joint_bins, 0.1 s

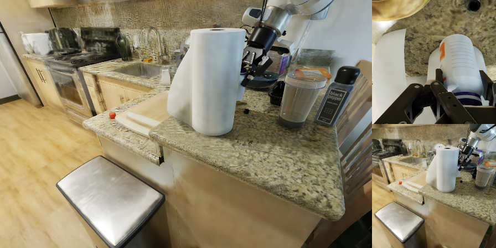R joints 2 22 -10 -90 39 108 -107, 682 52 121, 7 53 -84, -99 11 -2, 50. Camera 334 522 310, 69 -49 -53, -60 -80 -3

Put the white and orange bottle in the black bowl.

128 128 128 128 128 128 128 29
